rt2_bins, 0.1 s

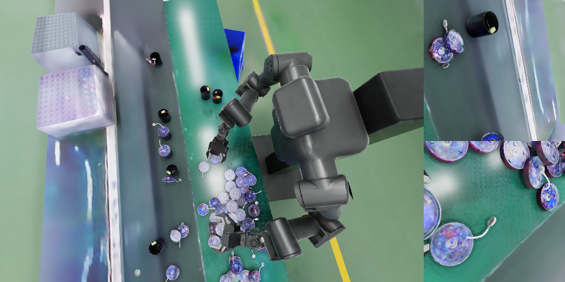R 300 7 59, 28 54 -79, 88 -47 -1, 60. L 358 331 172, 80 -21 -57, -26 -96 -2, 107. Camera 339 204 1071, -3 -28 -96, -99 12 0

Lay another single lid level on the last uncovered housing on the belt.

0 140 109 130 127 128 122 141 128 128 128 128 128 128 0
